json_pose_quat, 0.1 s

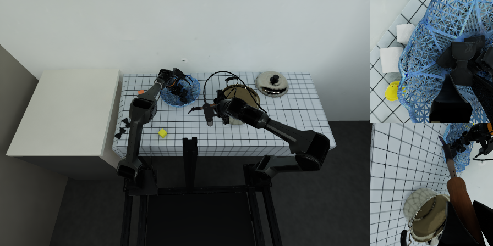R 256 -97 276, 56 16 -81, 78 21 59, 30. L 523 108 51, 30 -13 -94, -73 -66 -14, 33. Camera -197 43 1008, 46 1 -89, -3 -100 -2
{"right": {"position": [0.256, -0.097, 0.276], "rotation": [0.185, 0.577, 0.756, 0.247], "gripper": 0.030}, "left": {"position": [0.523, 0.108, 0.051], "rotation": [0.002, -0.897, 0.410, -0.168], "gripper": 0.033}}

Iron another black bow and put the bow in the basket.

{"right": {"position": [0.256, -0.098, 0.276], "rotation": [0.184, 0.577, 0.756, 0.247], "gripper": 0.000}, "left": {"position": [0.523, 0.103, 0.042], "rotation": [0.003, -0.895, 0.414, -0.164], "gripper": 0.051}}
